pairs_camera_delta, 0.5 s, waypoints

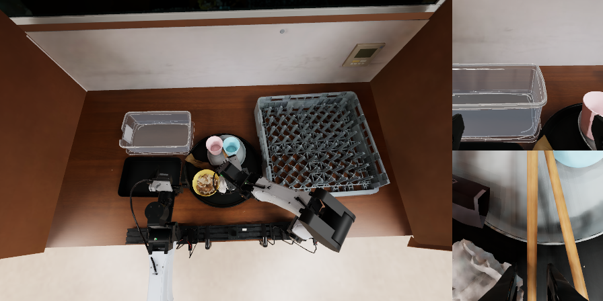R 34 111 872, -18 -7 98, 92 -36 14, 23. L -209 68 735, 4 -91 41, 100 2 -4, 96. Camera 895, -1 -36 -93

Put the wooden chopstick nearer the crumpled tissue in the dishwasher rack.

R: position x=+6 y=+9 z=+9 rotation rx=-1.3 ry=+1.6 rz=-0.6 grip=-1 | L: position x=+0 y=+0 z=+0
